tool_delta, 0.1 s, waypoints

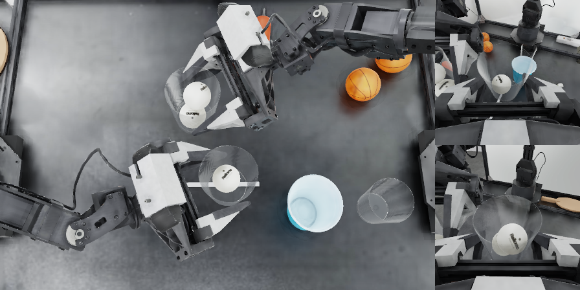R -46 589 229, -83 44 -34, -38 0 92, 67. L 13 587 121, 83 42 36, 39 1 -92, 67. Camera 809, -1 96 28, 100 1 0

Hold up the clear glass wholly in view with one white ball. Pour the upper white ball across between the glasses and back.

R502506499499501499498 L499505498498500500497
